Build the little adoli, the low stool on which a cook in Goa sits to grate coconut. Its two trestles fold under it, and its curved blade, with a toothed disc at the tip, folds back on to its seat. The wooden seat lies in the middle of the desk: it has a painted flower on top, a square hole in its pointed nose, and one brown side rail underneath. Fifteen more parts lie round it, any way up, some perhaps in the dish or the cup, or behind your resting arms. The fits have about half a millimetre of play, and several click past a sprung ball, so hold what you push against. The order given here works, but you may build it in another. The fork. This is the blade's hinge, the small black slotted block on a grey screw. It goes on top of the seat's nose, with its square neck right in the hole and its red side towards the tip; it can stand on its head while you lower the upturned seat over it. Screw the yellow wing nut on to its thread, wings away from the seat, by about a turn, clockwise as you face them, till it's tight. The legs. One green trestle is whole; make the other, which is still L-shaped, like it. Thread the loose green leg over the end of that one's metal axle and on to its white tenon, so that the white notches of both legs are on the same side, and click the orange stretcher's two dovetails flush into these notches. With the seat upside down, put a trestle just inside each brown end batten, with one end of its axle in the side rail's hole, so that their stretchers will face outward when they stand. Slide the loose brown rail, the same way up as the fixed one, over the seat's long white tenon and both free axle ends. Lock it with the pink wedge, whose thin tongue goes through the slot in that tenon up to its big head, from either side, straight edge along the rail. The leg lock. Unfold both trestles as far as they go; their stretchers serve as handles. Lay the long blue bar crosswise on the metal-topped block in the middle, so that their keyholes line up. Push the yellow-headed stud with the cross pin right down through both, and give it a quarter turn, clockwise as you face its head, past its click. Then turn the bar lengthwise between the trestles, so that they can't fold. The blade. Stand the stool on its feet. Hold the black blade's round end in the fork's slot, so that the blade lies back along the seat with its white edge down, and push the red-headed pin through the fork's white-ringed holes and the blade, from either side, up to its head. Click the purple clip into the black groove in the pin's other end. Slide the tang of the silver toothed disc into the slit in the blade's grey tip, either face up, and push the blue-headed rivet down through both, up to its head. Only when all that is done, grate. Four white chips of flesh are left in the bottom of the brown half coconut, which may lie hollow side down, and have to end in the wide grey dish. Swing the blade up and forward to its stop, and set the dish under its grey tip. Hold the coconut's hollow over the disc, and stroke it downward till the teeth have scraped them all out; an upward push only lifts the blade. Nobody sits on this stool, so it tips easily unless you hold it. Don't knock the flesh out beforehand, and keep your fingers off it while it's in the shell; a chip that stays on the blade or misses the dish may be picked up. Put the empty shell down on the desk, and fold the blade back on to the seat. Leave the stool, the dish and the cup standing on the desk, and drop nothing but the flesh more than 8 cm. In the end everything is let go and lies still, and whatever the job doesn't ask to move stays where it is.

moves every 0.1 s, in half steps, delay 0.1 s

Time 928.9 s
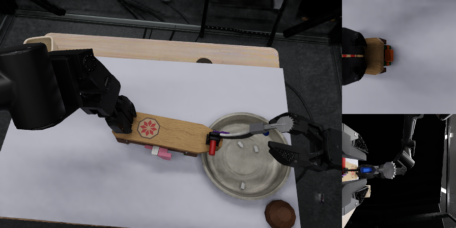C566 R553634299405472516517500599037e628600235 L476661314531595494519500598004e396573267

L496508498
L496508498
L496508498
L496508498
L496508498
R490498501 L496508498
R478494505 L496508498
R474492505 L496508498
R478492503 L496508498
